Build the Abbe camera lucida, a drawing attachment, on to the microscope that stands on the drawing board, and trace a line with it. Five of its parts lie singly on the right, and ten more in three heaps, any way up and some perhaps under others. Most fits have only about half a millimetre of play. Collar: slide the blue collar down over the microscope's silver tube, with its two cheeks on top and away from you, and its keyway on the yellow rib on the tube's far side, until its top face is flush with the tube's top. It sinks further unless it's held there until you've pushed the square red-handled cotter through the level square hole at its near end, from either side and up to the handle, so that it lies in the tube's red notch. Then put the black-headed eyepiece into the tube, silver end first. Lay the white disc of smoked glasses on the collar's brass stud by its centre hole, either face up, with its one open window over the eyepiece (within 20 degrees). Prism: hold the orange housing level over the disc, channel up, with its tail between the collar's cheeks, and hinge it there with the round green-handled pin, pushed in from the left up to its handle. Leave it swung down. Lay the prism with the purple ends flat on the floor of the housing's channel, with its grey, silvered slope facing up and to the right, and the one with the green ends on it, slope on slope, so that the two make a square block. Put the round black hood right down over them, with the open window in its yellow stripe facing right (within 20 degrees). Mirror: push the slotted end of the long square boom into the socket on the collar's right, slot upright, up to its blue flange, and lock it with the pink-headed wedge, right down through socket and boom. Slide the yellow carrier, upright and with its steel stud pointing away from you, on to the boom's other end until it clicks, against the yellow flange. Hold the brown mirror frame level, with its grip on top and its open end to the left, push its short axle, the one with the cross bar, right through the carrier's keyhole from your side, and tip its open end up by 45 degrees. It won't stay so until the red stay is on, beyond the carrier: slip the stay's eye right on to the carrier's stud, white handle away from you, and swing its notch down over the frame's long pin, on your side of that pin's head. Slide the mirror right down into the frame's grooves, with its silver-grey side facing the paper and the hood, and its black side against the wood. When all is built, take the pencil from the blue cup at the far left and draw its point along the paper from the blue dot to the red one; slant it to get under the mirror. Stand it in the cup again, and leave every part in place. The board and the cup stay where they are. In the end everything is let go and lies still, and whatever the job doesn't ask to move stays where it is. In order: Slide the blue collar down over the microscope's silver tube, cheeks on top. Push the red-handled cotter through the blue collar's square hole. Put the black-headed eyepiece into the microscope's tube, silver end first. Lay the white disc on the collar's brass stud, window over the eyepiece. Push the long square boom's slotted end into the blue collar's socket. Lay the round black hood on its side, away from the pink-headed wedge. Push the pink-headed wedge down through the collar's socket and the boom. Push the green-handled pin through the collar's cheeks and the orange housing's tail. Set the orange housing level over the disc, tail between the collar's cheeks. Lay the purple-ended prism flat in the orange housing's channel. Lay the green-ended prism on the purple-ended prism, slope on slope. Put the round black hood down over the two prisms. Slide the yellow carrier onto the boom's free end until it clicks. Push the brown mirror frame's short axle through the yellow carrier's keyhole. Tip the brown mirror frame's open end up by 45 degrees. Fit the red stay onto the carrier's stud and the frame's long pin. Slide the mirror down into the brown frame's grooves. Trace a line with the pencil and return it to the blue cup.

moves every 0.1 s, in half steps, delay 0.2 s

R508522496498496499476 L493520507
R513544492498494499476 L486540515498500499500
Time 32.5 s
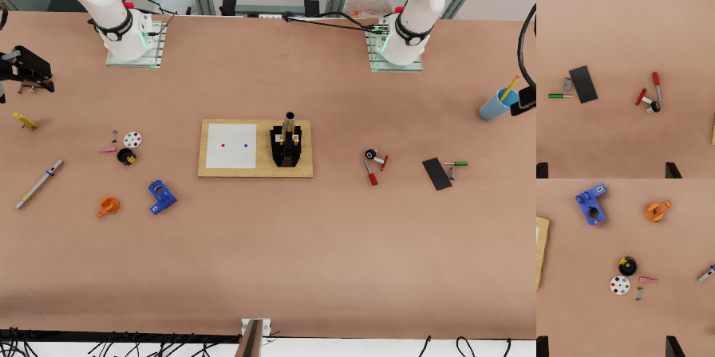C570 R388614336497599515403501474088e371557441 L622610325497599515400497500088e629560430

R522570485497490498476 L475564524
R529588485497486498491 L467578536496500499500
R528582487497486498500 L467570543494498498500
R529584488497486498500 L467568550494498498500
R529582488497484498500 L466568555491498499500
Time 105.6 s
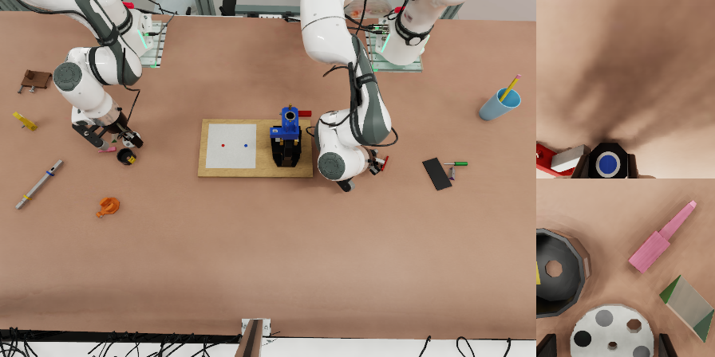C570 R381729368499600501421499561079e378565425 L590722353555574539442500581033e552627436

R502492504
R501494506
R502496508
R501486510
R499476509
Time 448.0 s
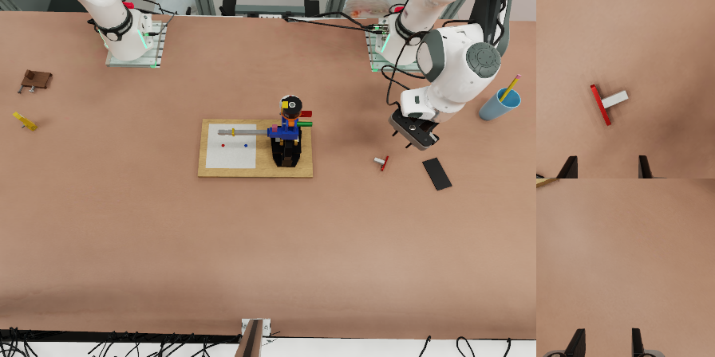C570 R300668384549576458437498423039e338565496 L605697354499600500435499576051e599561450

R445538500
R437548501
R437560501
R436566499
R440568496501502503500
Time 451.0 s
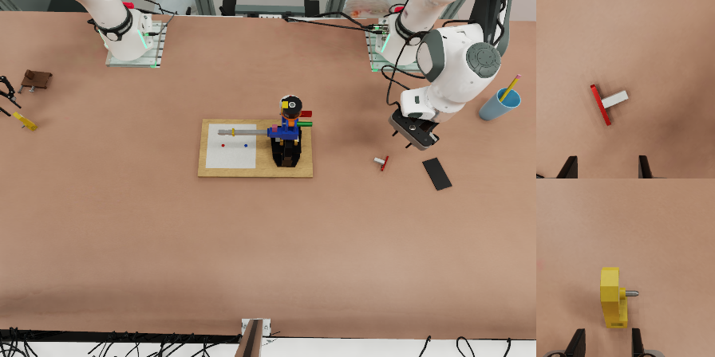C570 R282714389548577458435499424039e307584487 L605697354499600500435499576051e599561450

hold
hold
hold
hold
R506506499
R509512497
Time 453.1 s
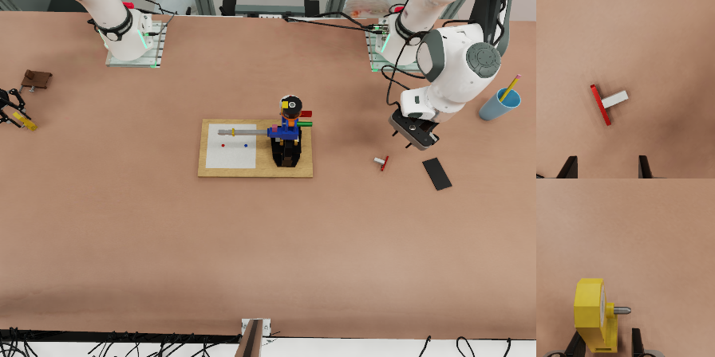C570 R286722382550576457435499424039e301591484 L605697354499600500435499576051e599561450

R507506507
R506504506
R506502506
R502500504
R499500504
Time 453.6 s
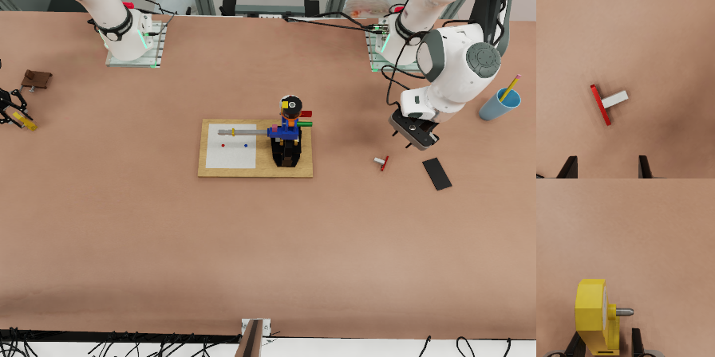C570 R287723382549576457435499424039e301591484 L605697354499600500435499576051e599561450

R499498504
R499498504
R499498504
R499498504
R499498504
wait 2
R500500500500500500461
R500500500500500500461
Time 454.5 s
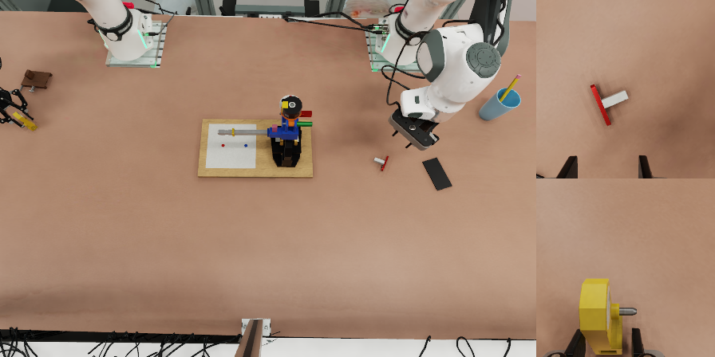C570 R287723383549576458435499424039e301591484 L605697354499600500435499576051e599561450

R501500498500500500461
R501500498498500499476
R500500500498500499477
R500500500498500499477
R500500500498500499477
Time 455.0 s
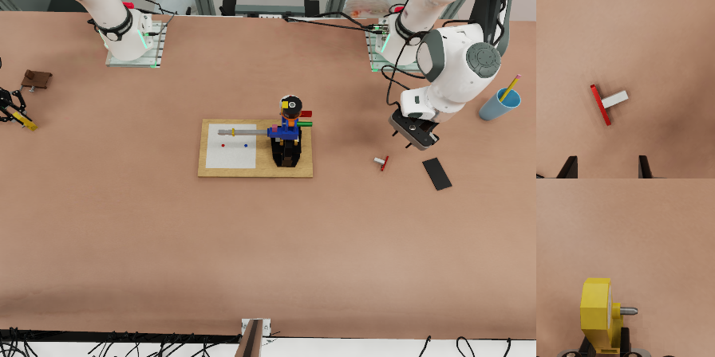C570 R287723383549576458435499424022e302590484 L605697354499600500435499576051e599561450

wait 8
R500492500
R500486500
R501468498
R503450499
R518432495500498500490
R532418495501496498490
R559424494503492499490
R581434493506490499490
R580450495507492500490
R587460495507490500490
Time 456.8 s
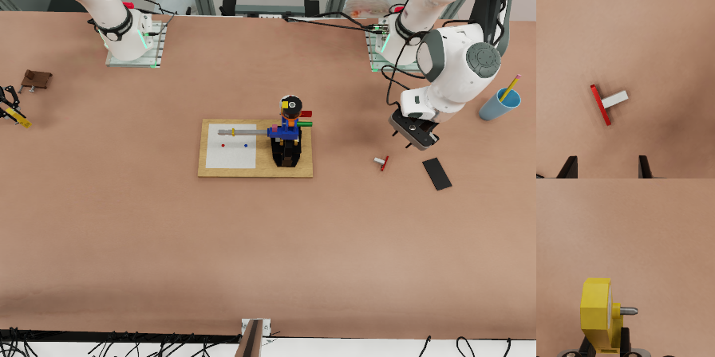C570 R291714381550575458438497421022e305586486 L605697354499600500435499576051e599561450

R589466492506490499490
R593468489506490499490
R595470486506492499490
R596470484506492499490
R595472483504492501490
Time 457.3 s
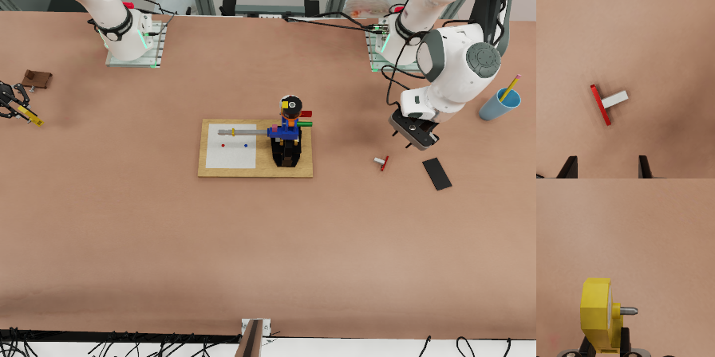C570 R307707378555576464447498415022e310580484 L605697354499600500435499576051e599561450

R566480491504496501490
R566480491503496502490
R569480490503496502490
R582476485504494501490
R564482490504496501490e516484494
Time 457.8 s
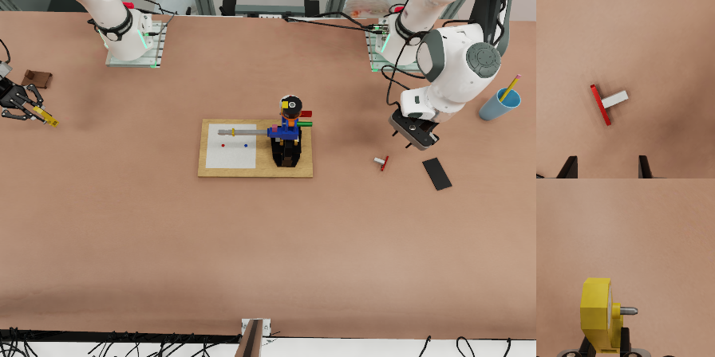C570 R322704375558575469454498411022e313577482 L605697354499600500435499576051e599561450

R567482489506496502490e515484491
R571482487505494503490
R583478483503492502490
R564484487503494502490
R566484486503494502490
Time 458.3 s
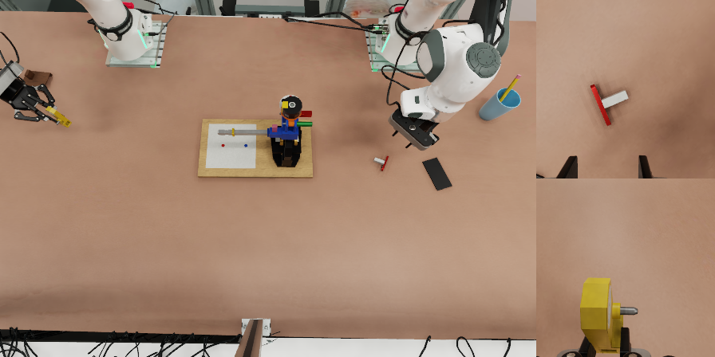C570 R336700373560575473460499408022e314575481 L605697354499600500435499576051e599561450

R571484482503494502490
R586480478503492502490
R571486480503494502490
R575484477504494501490
R579484478504494501490
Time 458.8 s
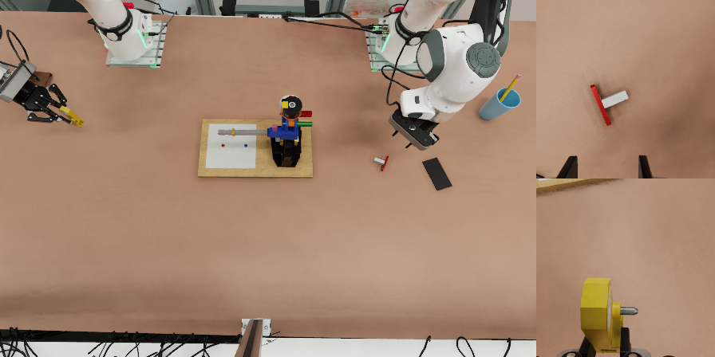C570 R349697371561576478468499405022e315574479 L605697354499600500435499576051e599561450

R590480476504492501490
R571484480504496501490
R575484480504494501490
R578484480504494501490
R590482476504492501490
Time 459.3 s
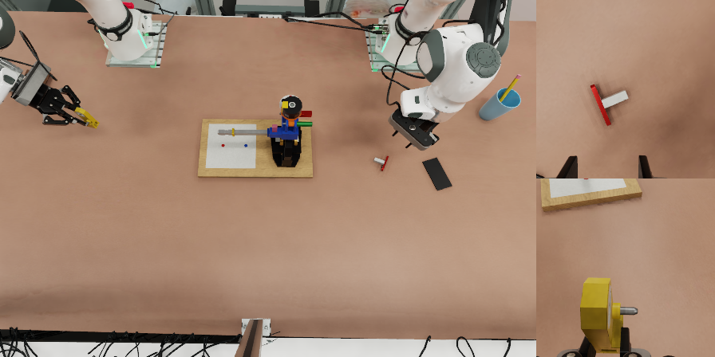C570 R362694368563576483475499403022e315573474 L605697354499600500435499576051e599561450

R571486480
R575486480503494502490
R578484480503494502490
R589480477503492502490
R569484479503494502490
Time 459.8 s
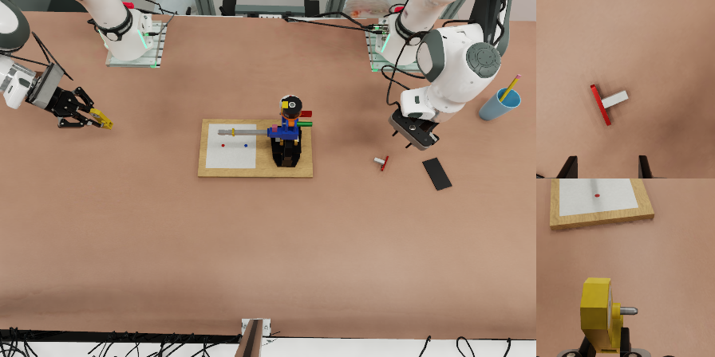C570 R376691365564576488482499402022e315572468 L605697354499600500435499576051e599561450

R572484478503494502490
R574482475503494502490
R586478471503492502490
R568482473503496502490
R571482472503496502490
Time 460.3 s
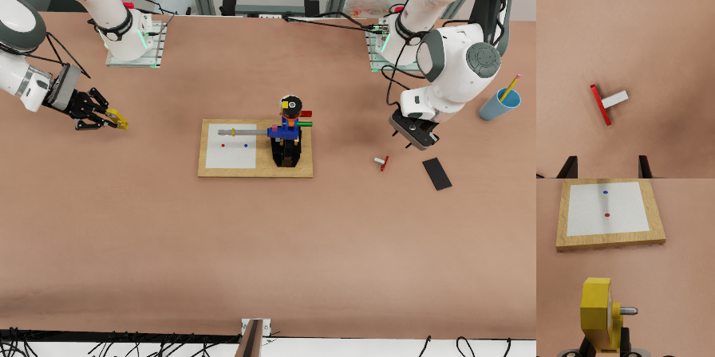C570 R389688363565576493489499401022e316572461 L605697354499600500435499576051e599561450

R576480471503496502490
R589478470503494502490
R570482474503496502490
R573482473
R575484473503500502490
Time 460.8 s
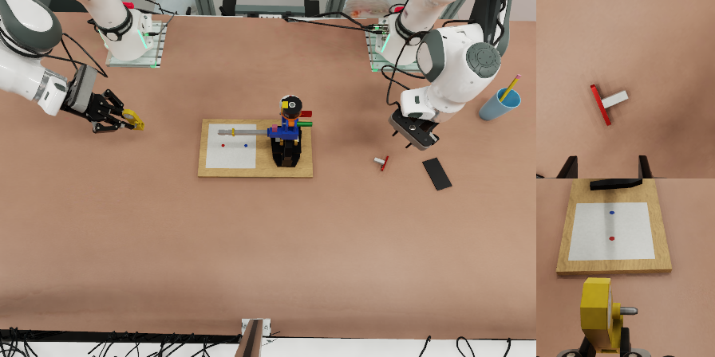C570 R403685361566575497496499400022e318571452 L605697354499600500435499576051e599561450

R586482471503500502490
R568486473
R573486473
R576484471
R589482470
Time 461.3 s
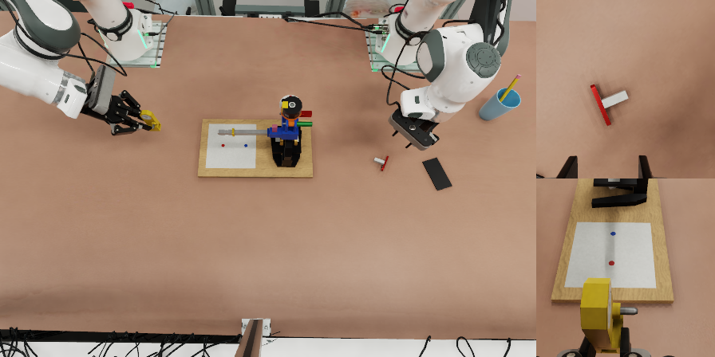C570 R417682358565576500500500400022e322570444 L605697354499600500435499576051e599561450

R571484475
R574484475
R580484473502504504490
R588482472
R600480472e561494447
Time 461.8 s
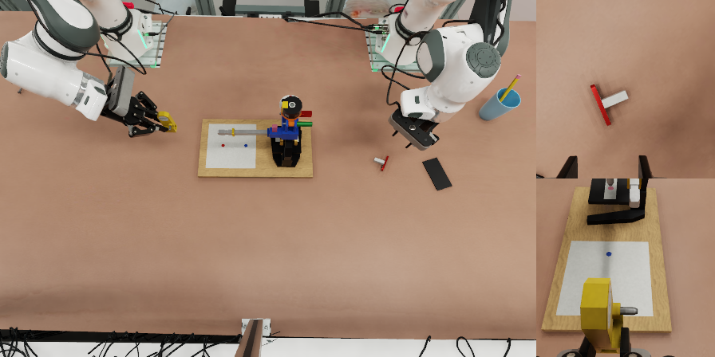C570 R430680356565576500500500400022e329569436 L605697354499600500435499576051e599561450

R598480471e561494451
R587482473
R573486476
R559488479
R551488481
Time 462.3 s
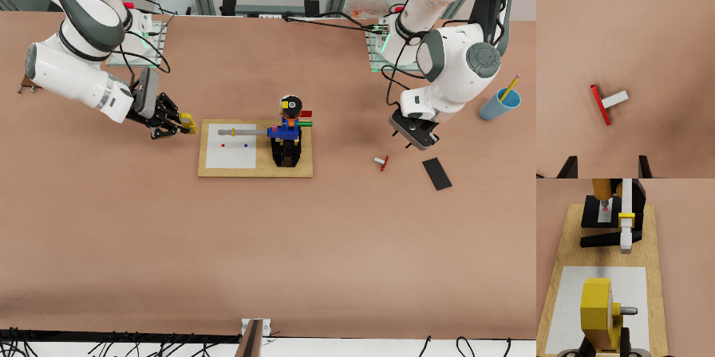C570 R446678353565576501500501400022e336569428 L605697354499600500435499576051e599561450

R537488484
R533488486502506501490
R530488487502506501490
R530488487500506500490
R534490489
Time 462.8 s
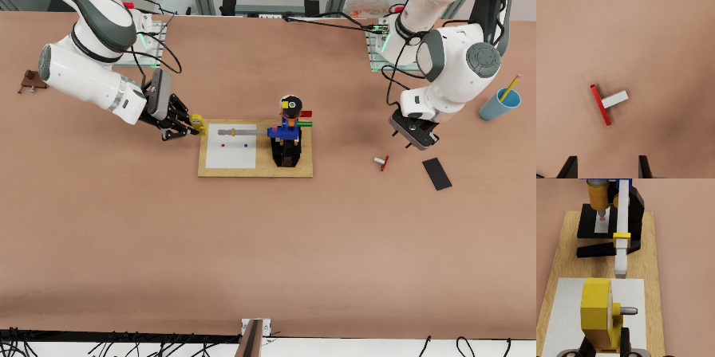C570 R452678352564576501500501400022e340569425 L605697354499600500435499576051e599561450

R534490489
R530490491
R528488490503506499490
R527488489503506499490
R522488488
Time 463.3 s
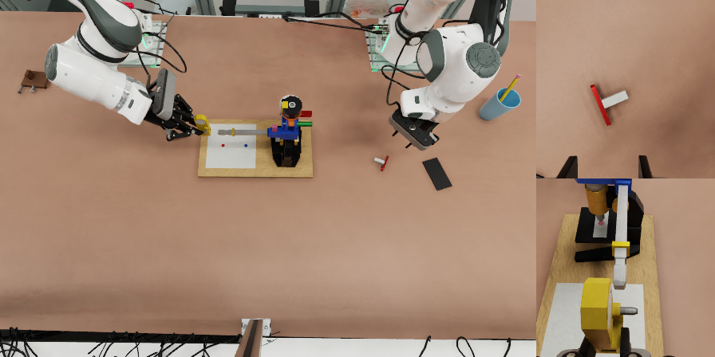C570 R455678352565576500500500400022e342569424 L605697354499600500435499576051e599561450

R521488490
R518488490
R518488490
R518488490
R514490493
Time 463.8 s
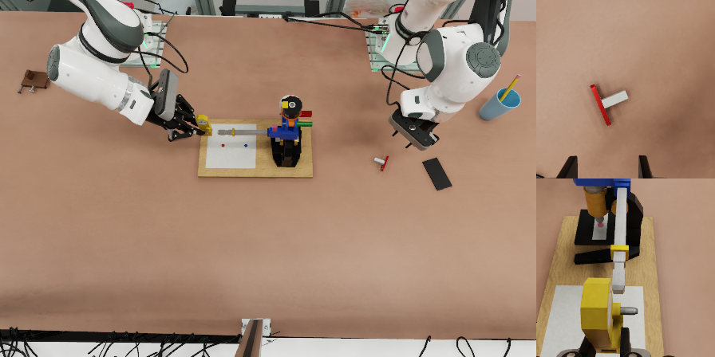C570 R456678352565576500500501400022e343569423 L605697354499600500435499576051e599561450

R509494494
R502498497
hold
hold
hold
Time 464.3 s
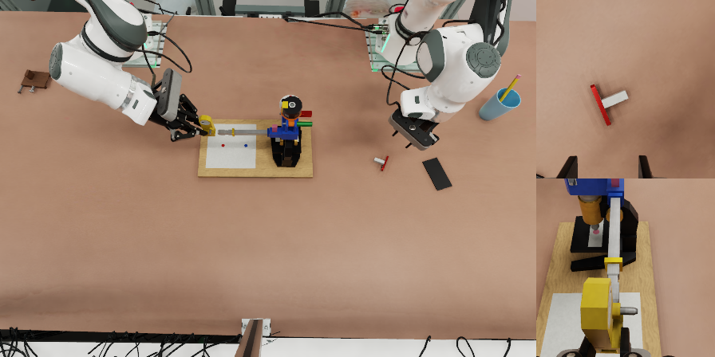C570 R458676351565576500498501400022e345569423 L605697354499600500435499576051e599561450

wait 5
R503500502
R503502502
R506502502500496500490
R506502502
R507504500
R507502500499496497490
R507502497
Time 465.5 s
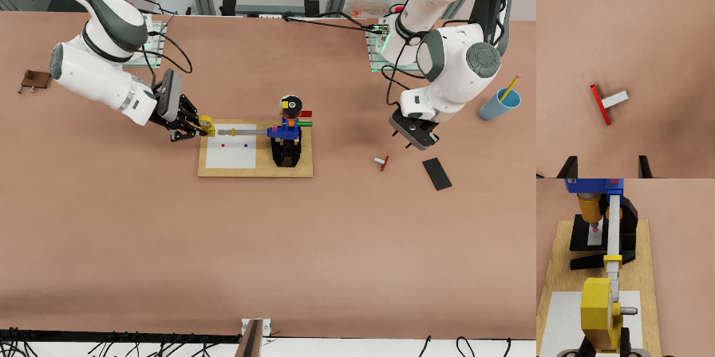C570 R458677351564577500498501400022e346568423 L605697354499600500435499576051e599561450

R508500496499494497490
R511500495499494497490
R512500496499494497490
R514498497499494497490
R514498497499494497490
